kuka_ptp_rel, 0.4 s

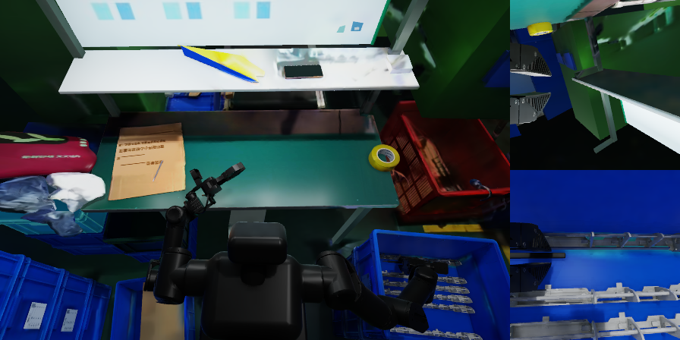R joints 24 -44 -38 -53 -113 35 -33, 187 -740 -241, 29 -19 -94, -95 7 -31, 16. L joints -2 22 3 -109 112 49 -8, 465 66 202, 49 -82 31, -35 14 93, 24. Camera -126 -4 1182, 51 1 -86, 2 -100 0

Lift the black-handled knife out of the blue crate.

R: PTP_REL {A1 -2.65, A2 -0.86, A3 2.38, A4 3.68, A5 1.25, A6 -0.02, A7 2.18}
R: GRIP(15.3)
L: GRIP(24.2)
